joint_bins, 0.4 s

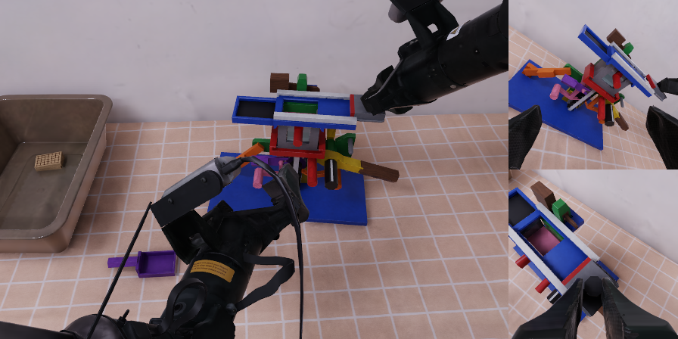R joints 14 100 -83 22 41 -37, 450 -132 209, 52 38 -76, 61 -79 2, 16. L joints -58 101 -39 -53 -57 -19, 335 26 159, 94 -27 -22, -6 -74 67, 100. Camera 14 18 543, 68 2 -73, -1 -100 -3

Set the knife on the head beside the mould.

128 128 128 128 128 128 0 128 128 128 128 128 128 255
